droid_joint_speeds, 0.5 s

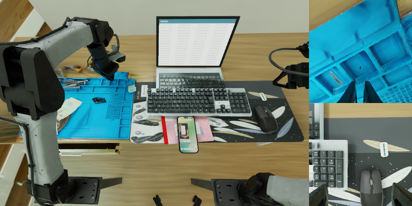R joints -27 89 81 -62 -13 -26, 326 -425 187, 39 5 -92, 3 -100 -4, 68. L joints -11 134 116 -73 0 20, 443 214 48, -2 0 -100, -52 -86 1, 11. Camera 55 0 564, 45 2 -89, 1 -100 -1

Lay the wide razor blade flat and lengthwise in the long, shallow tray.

[-0.10, 0.32, 0.01, 0.22, -0.05, -0.13, 0.44, 0.14, -0.16, -0.11, -0.05, -0.01, 0.50, 0.89]
